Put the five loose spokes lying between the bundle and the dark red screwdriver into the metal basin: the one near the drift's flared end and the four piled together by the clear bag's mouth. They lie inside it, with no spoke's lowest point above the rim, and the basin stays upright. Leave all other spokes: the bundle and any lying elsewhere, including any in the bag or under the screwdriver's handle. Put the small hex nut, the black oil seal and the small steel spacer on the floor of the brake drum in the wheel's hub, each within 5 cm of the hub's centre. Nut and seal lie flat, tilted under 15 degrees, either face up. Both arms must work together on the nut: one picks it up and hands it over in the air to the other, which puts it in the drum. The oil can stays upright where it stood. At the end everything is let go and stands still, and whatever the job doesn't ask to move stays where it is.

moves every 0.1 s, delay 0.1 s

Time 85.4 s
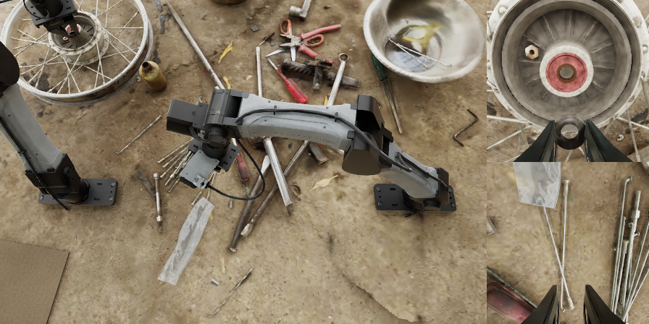C573 R478680300477596482413488548022 L381668392494599508590502544025

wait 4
R501509501500501498500 L500505500497501498500
R502517501500501497500 L498508500494501497500
R502525501501501495500 L498510500492501496500
R503529501501501494500 L498517499490501495500
R503530502502502494500 L499522495490501495500
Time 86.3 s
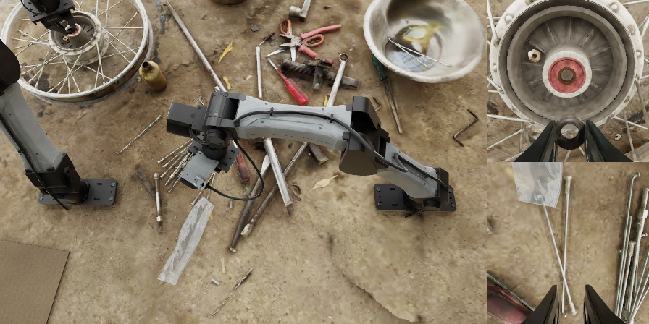C573 R478685300480596481413491548022 L380667393495600507590502544025

R502527502502502495500 L501522494491501496500
R501517502503502497500 L502517496493501497500
R501514502503502497500 L502518497494502497500
R501513502502501496500 L502521497495502497500
R501511502502501496500 L502519498496502497500
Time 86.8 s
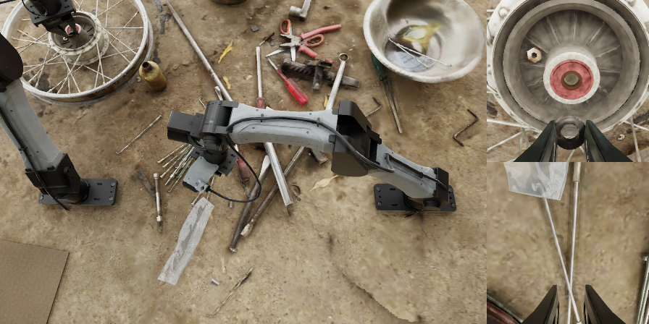C573 R478692300484597482413495548022 L380670392496600503590502544025

R501511502502501496500 L502520497496501497500
R505509501502501495500 L502520499496501497500
R505507501502501495500 L502519499497501498500
R505508501502501495500 L501520499497501498500
R506510500502501494500 L501522499497501498500
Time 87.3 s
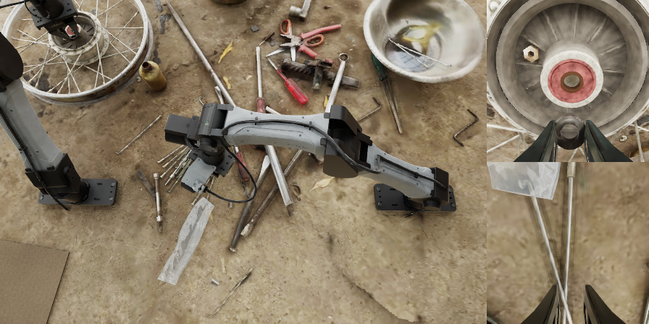C573 R477696300486597482412496548022 L380673392497600501590502544025

R506510500501501494500 L501519500497501498500
R506507500502501495500 L501516500497501498500
R507505500502501496500 L501515500497501498500
R507505500502501496500 L501514499497501498500
R506505500502501496500 L501515499497501498500
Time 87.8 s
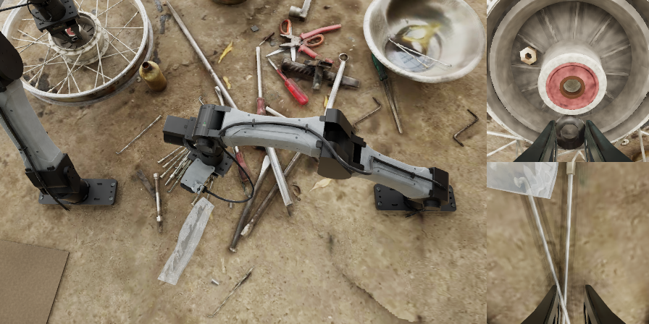C573 R477697300488598481412498548022 L380674392497600501590502544025

R506505500502501496500 L501515498497501498500
R505505500501501497500 L501514498496501498500
R503502500 L501512498497501498500
R503502500 L501509499498501498500
R503502500 L501504499
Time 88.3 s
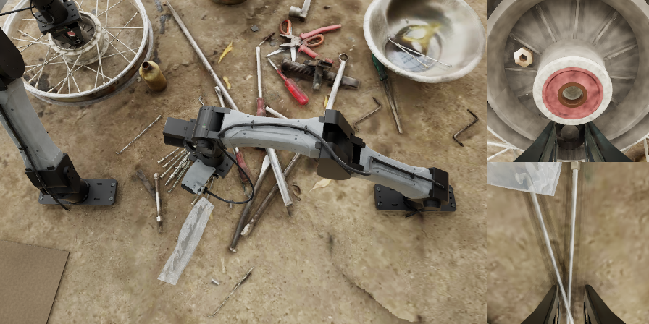C573 R478698300490598482413499549022 L380677391498600499590502544025

R503502500
R503502500
R503502500
R503502500
R503502500500500499478 L500499500499500500514
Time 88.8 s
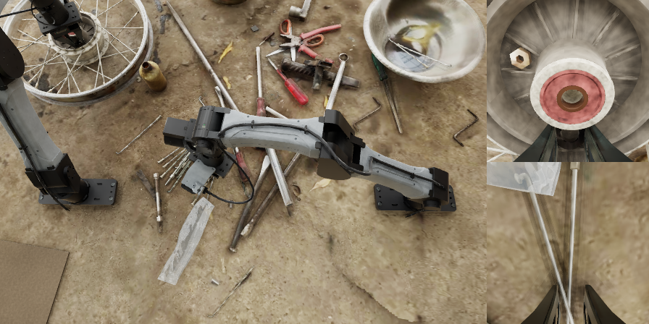C573 R478698300490598482413500549022 L380678391499600499590502543025

R503502500501500499478 L500499500500500500505
R502502501501500499492
R501502501 L500499500500500500495
R501502501
R501502500
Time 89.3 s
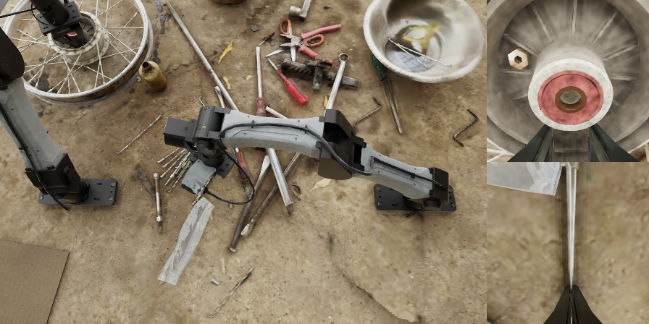C573 R478698300490598483413500550002 L381678392499600499590501543030

R501502501
R501502501
R501502501
R504497504501499501499 L500493501
R506493508501499503499 L500487500
R506485509501500504499 L500481501
R505477510501500504499 L500480499
R500464508501499506499 L500480497
R498452509502499509499 L500482495
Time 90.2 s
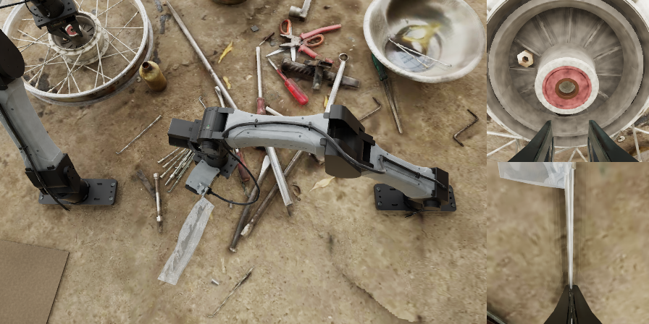C573 R481698300490598483413500549002 L380672393499600502590500543030

R496452508502499509499 L500489495
R494443507502499512499 L500487495498500500500
R493439507502499513499 L500483496499500500500
R494438507502499514499 L500479497501500500500
R495438507502499514499 L500477497
